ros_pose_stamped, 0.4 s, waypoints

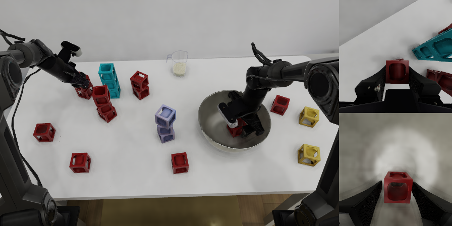R 314 -209 27, -3 8 -100, 93 37 0, 68. L 476 331 68, 36 -22 -91, -51 -86 1, 44. Camera -123 0 695, 59 2 -81, 1 -100 -2
right_pose: {position: {x: 0.3142, y: -0.2091, z: 0.0267}, orientation: {x: -0.562, y: -0.826, z: -0.024, w: 0.034}}
right_gripper: {position: 0.0678}
left_pose: {position: {x: 0.4758, y: 0.3311, z: 0.0679}, orientation: {x: 0.942, y: -0.257, z: 0.208, w: 0.061}}
left_gripper: {position: 0.0444}

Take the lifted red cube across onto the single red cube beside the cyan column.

right_pose: {position: {x: 0.3136, y: -0.2077, z: 0.0244}, orientation: {x: -0.564, y: -0.825, z: -0.024, w: 0.038}}
left_pose: {position: {x: 0.4766, y: 0.3304, z: 0.0675}, orientation: {x: 0.942, y: -0.259, z: 0.206, w: 0.061}}
left_gripper: {position: 0.0197}
